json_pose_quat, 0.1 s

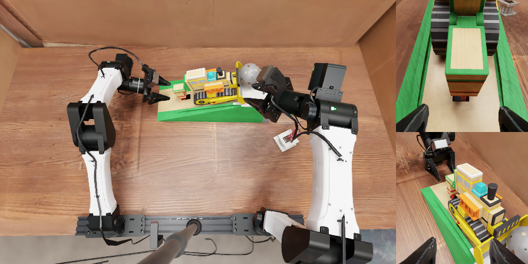R 350 -183 305, 52 68 -52, 84 -53 15, 40. L 482 81 91, -4 -95 -32, -100 4 2, 56. Camera 53 -33 850, 33 0 -95, -1 -100 0
{"right": {"position": [0.350, -0.183, 0.305], "rotation": [0.177, -0.744, -0.452, -0.459], "gripper": 0.040}, "left": {"position": [0.482, 0.081, 0.091], "rotation": [0.424, 0.569, -0.581, 0.398], "gripper": 0.056}}

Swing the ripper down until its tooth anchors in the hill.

{"right": {"position": [0.348, -0.182, 0.306], "rotation": [0.177, -0.743, -0.454, -0.459]}, "left": {"position": [0.482, 0.082, 0.096], "rotation": [0.426, 0.568, -0.578, 0.403]}}
